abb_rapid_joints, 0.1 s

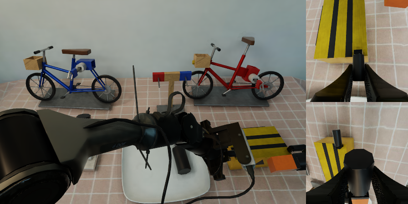R joints -21 69 -41 15 56 58, 224 -331 136, 27 12 -95, -96 -6 -28, 36. L joints -52 120 -82 -47 21 76, 277 -162 66, 19 -63 -75, -98 -7 -19, 16. Camera 15 16 541, 70 1 -72, 0 -100 -2
T_ROB_R: MoveAbsJ [-21.0,68.7,-41.4,15.0,55.9,58.1], vmax, fine, tool0;
T_ROB_R: g_MoveTo 35.8;
T_ROB_L: MoveAbsJ [-51.7,120.2,-81.7,-46.9,20.8,76.3], vmax, fine, tool0;
T_ROB_L: g_MoveTo 16.4;

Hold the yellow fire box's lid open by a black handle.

T_ROB_R: g_MoveTo 0.0;
T_ROB_L: MoveAbsJ [-51.9,120.0,-82.0,-46.2,20.5,76.3], vmax, fine, tool0;
T_ROB_L: g_MoveTo 0.0;
